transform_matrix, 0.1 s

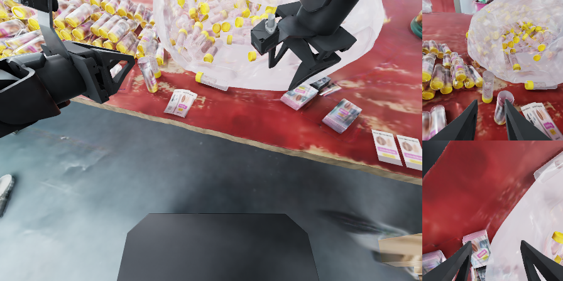R 487 -110 66, 9 10 -99, 87 48 13, 58. L 505 187 81, 83 -49 -27, -49 -87 7, 32. Base. Camera 219 25 275, 51 0 -86, 0 -100 1
right matrix: -0.487 0.869 0.087 0.487 0.872 0.478 0.104 -0.110 0.049 0.127 -0.991 0.066; gripper: 0.058
left matrix: 0.267 -0.490 0.830 0.505 -0.072 -0.869 -0.490 0.187 0.961 0.071 -0.267 0.081; gripper: 0.032
base: 0.000 0.000 0.000

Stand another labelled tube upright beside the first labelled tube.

right matrix: -0.550 0.831 0.080 0.485 0.834 0.551 0.011 -0.133 -0.035 0.073 -0.997 0.064; gripper: 0.063
left matrix: 0.393 -0.439 0.808 0.504 -0.093 -0.893 -0.440 0.196 0.915 0.098 -0.392 0.091; gripper: 0.033
